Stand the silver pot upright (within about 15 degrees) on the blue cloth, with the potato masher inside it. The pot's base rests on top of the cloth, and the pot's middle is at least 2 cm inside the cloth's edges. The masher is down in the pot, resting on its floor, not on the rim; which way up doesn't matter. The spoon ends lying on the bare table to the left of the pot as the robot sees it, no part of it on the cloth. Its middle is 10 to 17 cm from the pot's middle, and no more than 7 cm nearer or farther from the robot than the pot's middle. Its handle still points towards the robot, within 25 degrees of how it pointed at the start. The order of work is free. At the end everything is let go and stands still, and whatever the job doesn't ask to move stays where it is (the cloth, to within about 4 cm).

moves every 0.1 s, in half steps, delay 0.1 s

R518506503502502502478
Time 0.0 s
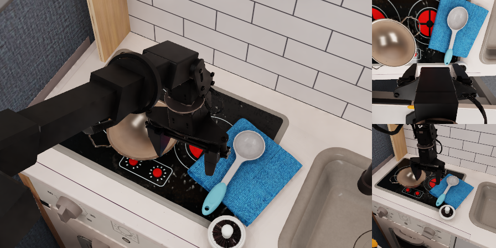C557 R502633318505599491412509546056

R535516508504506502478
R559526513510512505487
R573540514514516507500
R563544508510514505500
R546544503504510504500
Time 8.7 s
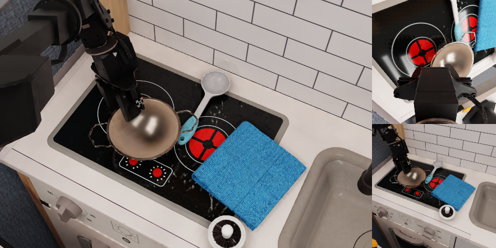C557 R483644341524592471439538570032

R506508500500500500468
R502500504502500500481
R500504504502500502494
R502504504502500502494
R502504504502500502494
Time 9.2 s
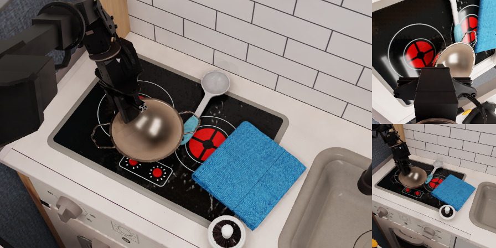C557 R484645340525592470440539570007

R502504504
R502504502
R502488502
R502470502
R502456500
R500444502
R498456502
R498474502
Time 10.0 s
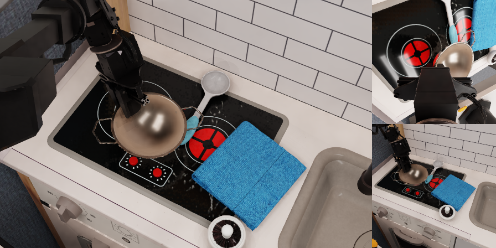C557 R485641340525592470439539569007

R496486498
R496488498
R496488498
R496488498
R498490500
R498494500
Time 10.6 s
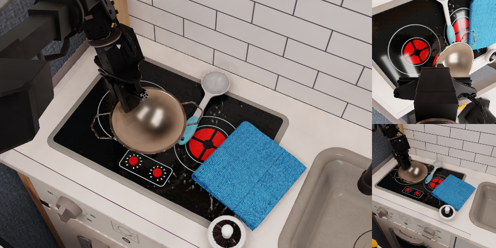C557 R484639340525592470439539570007

hold
hold
hold
R525500491498500500495
R551502481494500500495
R588502467486502499495
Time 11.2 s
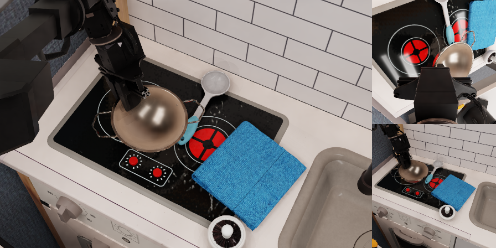C557 R486638340524592470438538569007

R614502457480504499495
R623506453476506499495
R624508455476504499495
R596522462484504499495
R570536470490506499495
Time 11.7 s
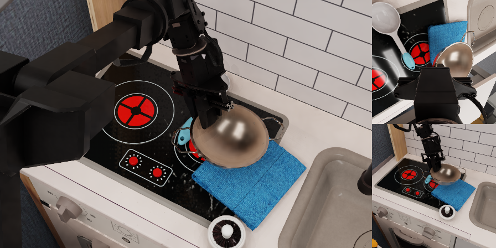C557 R511637331524587457438548562006

R539538482494502498495
R520534491
R508520498
R504510498
R504508500500498498519
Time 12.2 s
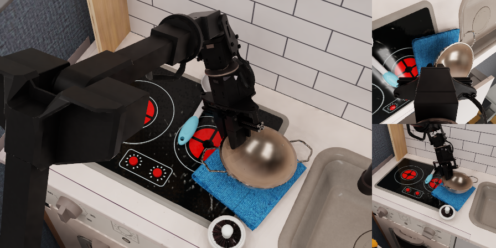C557 R518643328523585453440550562006

R504508498500500498519
R504508500500500498514
R502506500
R502504500
hold
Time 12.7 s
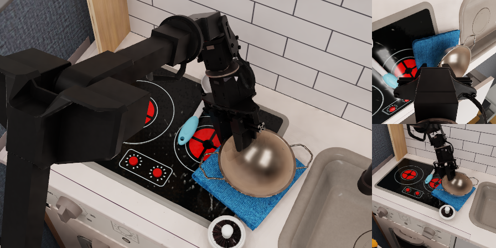C557 R519643328523585453439551561024

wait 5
R496476504
R492454506502498502500
R489438481517494509515
R485426453531492518515
R485450417541492524508
R496476396548492525500
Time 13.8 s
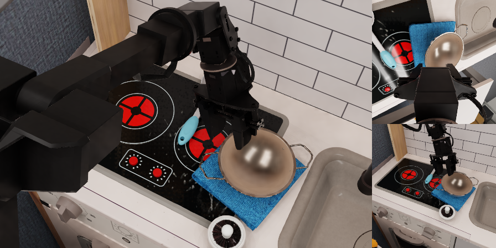C557 R516634323519592465431537562038

R497498386544494528500
R498506390542496526500
R499524422529500516500
R501536452516506507500
R499526480506504504500
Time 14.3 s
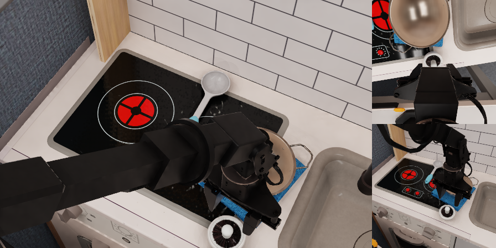C557 R515636301502600498422503562038

R498510492
hold
hold
R498516500504502504500
R496534500504502504500
R494540496
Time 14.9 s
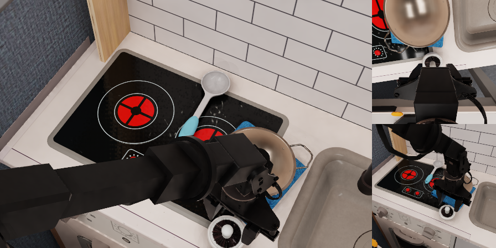C557 R515640300501600501422500563038

R494534498
R496518500500500502462
R496508498500500502462
R496502500500500502476
R496502500500500502489
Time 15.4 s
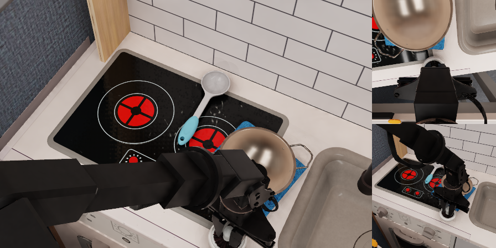C557 R515645300500600501422499563011

R496502500500500502490
R496500500500500502490
hold
hold
R498478500
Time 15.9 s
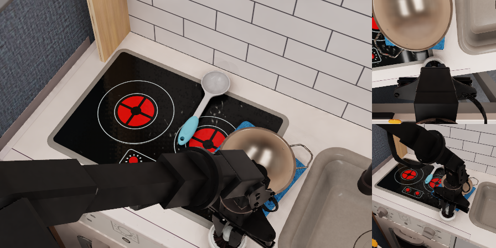C557 R515645300500600502423499563011

R498456498
R502436500
R508424504
R508448504
R508476502
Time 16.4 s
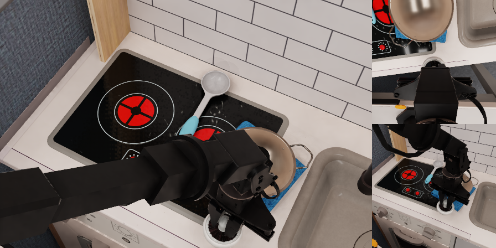C557 R513636300497600501422497562011

R504492500
R504492498
R504492498
R504494500
R504498500
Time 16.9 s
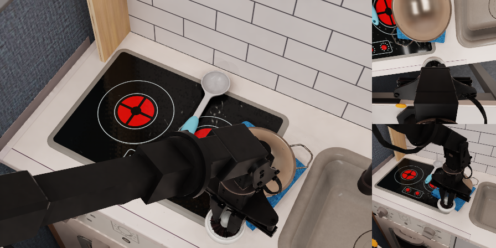C557 R514634300498600502422498562011

hold
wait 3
R507488518
R514478533
R528484563
R533498584
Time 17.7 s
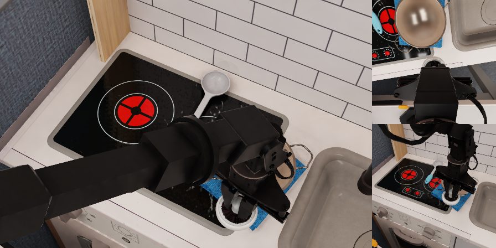C557 R517630304500600503424498565011

R531524588
R529546580
R513558549
R501560524
R496546508
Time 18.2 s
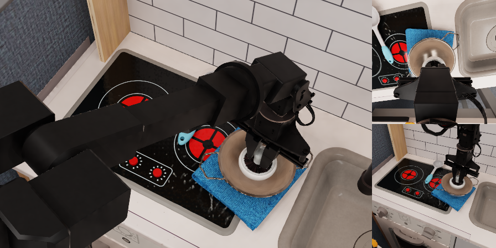C557 R524636320499600502423498564011

R494534504
R494522500
R494512502
R494508502
R494508502
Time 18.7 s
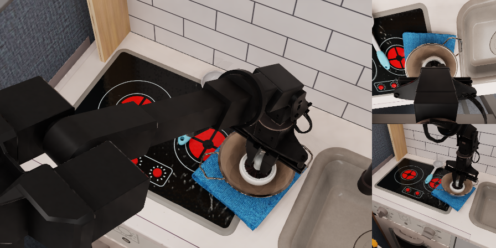C557 R525640320499600502423498564011

R496508504
R496508504
R496506502
R496504500
hold
hold
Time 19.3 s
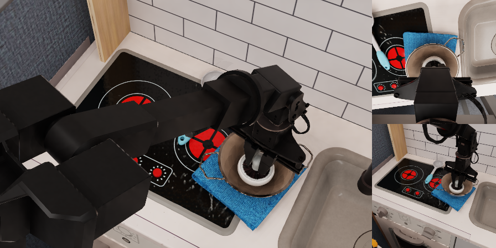C557 R524641320499600501423498563011

hold
R500500500500500500520
R500500502500500500520
R500500500500500500516
hold
hold
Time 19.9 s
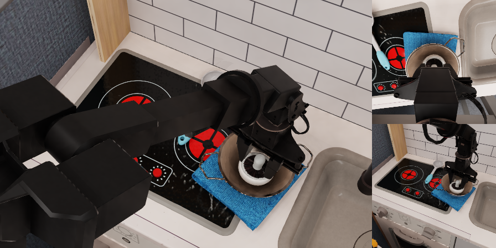C557 R524641320499600501423498563030

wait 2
R500482500
R500466500
R502442500
R502424500
R504428502
R504440500
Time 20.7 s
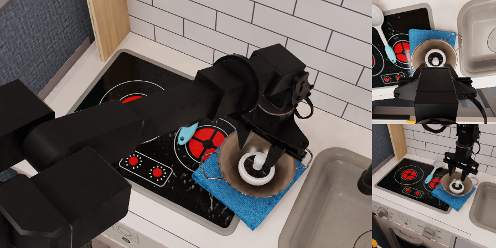C557 R523632321498600501422498563030

R504464498
R504484498
R502494496
R502494496
R502494496
R502494496
R500494498
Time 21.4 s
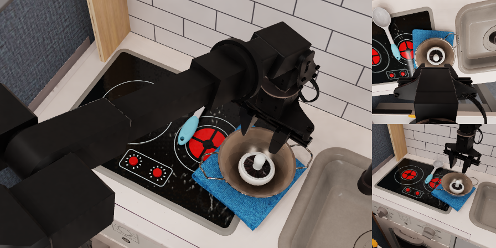C557 R524627321498600502422498563030

R502494498
R502498500
hold
hold
hold
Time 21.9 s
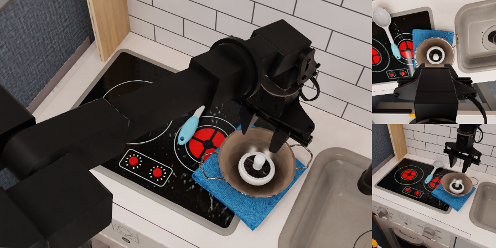C557 R524626321499600502422498563030

hold
hold
hold
hold
hold
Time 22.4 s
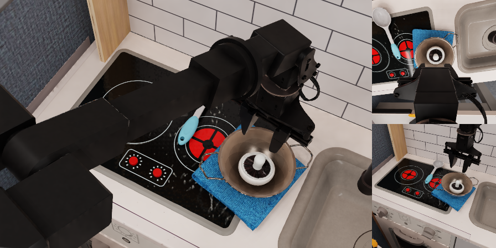C557 R524626321499600502422498563030

hold
hold
hold
hold
hold
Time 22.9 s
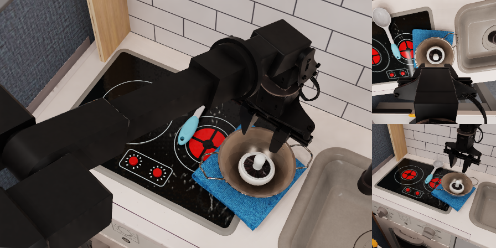C557 R524626321499600502422498563030

done
